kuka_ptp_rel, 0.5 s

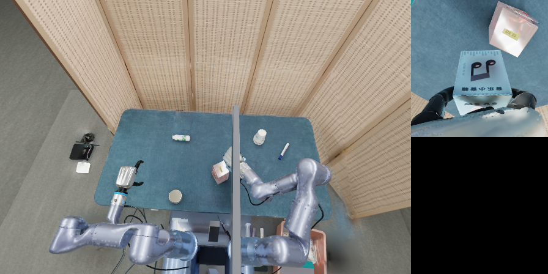R joints 89 -57 7 -129 0 58 -87, 402 -101 233, 20 -33 -92, 65 75 -13, 68, tips -1 87 129, -10 143 143, -21 78 98, -34 85 78, -49 82 68. L joints -3 -64 -2 -98 90 87 8, 310 384 206, 48 -36 -80, 86 3 51, 96, tips -11 70 140, -2 153 141, 12 80 93, 28 85 80, 45 83 72. Camera -24 42 1208, 50 2 -87, 7 -100 2

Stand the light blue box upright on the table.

R: PTP_REL {A1 12.15, A2 -2.51, A3 0.46, A4 4.59, A5 29.28, A6 7.41, A7 -0.66}
R: GRIP(51.6)
